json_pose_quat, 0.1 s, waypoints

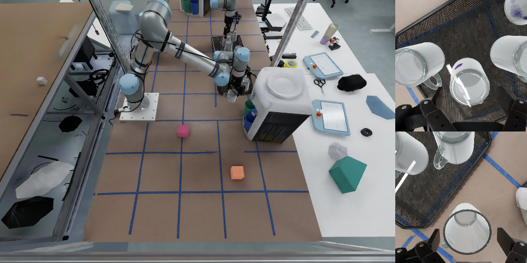R 664 -316 89, -1 0 -100, 64 -77 0, 87. L 673 335 91, 1 0 -100, -39 -92 0, 82. Camera 432 -1123 1004, -2 48 -88, 100 0 -2
{"right": {"position": [0.664, -0.316, 0.089], "rotation": [0.000, -0.940, -0.342, 0.003], "gripper": 0.087}, "left": {"position": [0.673, 0.335, 0.091], "rotation": [0.000, 0.980, -0.198, 0.003], "gripper": 0.082}}

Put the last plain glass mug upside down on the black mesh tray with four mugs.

{"right": {"position": [0.662, -0.314, 0.069], "rotation": [0.000, -0.939, -0.343, 0.002]}, "left": {"position": [0.673, 0.335, 0.112], "rotation": [-0.001, 0.980, -0.199, 0.003]}}
